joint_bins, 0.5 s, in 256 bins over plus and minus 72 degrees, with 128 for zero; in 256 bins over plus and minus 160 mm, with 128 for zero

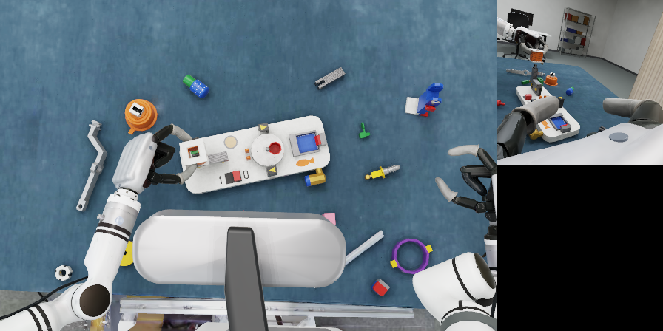R joints 45 -123 -90 -71 26 127 112, 338 -305 219, 39 92 7, 89 -40 22, 42, tips -2 89 131, -16 126 153, -14 79 81, -30 80 71, -46 83 61. L joints -7 -88 -26 -109 68 47 8, 365 151 176, 21 -94 -26, 97 22 0, 38, tips 1 87 128, 20 123 148, 18 80 82, 34 81 71, 54 79 71. Camera 199 41 1120, 15 0 -99, 1 -100 0

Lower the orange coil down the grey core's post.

128 128 128 128 128 128 128 125 128 128 128 128 128 128 128 128 128 128 128 128 128 128 128 126 128 128 131 128 126 128 0 128 128 128 128 128 128 128 128 128 128 128 128 128 128 128
